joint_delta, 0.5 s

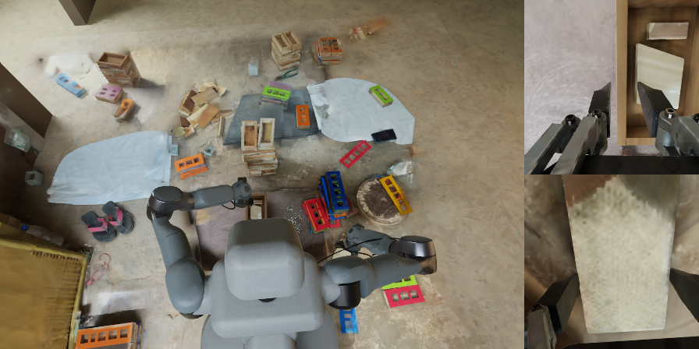R joints -32 26 -61 78 132 -14 28, 247 -441 11, 0 0 -100, -56 -83 0, 83. L joints -15 -66 88 -82 -146 18 -49, 493 77 178, 17 -2 -99, -6 -100 1, 26. Camera -101 2 1587, 49 -2 -87, -7 -100 -2

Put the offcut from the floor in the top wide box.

R529412516620524493557459 L490588504427520518500499
